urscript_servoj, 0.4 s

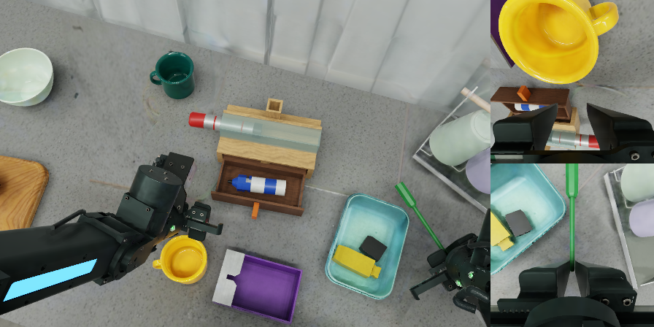R joints -6 113 59 -10 1 132, 415 -293 88, 39 -5 -92, 62 -73 30, 7. L joints -15 113 47 10 2 -12, 393 142 74, 49 -18 -85, 9 98 -15, 41. Camera 210 0 780, 38 9 -92, 24 -97 0
servoj([-0.0978, 1.9686, 1.0355, -0.1697, 0.0162, 2.3017]) # right
rq_move(236) # right
servoj([-0.2672, 1.9732, 0.8267, 0.1810, 0.0406, -0.2131]) # left
rq_move(132) # left

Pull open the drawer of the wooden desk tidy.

servoj([-0.1643, 1.9480, 0.9378, -0.2260, 0.0388, 2.5686]) # right
rq_move(255) # right
servoj([-0.2665, 1.9683, 0.8246, 0.1949, 0.0559, -0.2010]) # left
rq_move(131) # left
